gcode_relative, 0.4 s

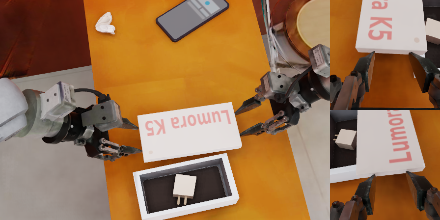R 425 -148 86, 0 67 -74, 100 -1 -1, 44. L 425 62 88, 1 -68 -73, -100 -2 1, 47. Camera 105 58 925, 40 -7 -91, -16 -99 0

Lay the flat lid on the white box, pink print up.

T1 G91 G1 X-43.9 Y10.6 Z-4.2 A0.2 B0.1 C0.6 S44.4
T2 G91 G1 X-45.9 Y10.4 Z-4.3 A0.1 B0.1 C0.5 S47.8
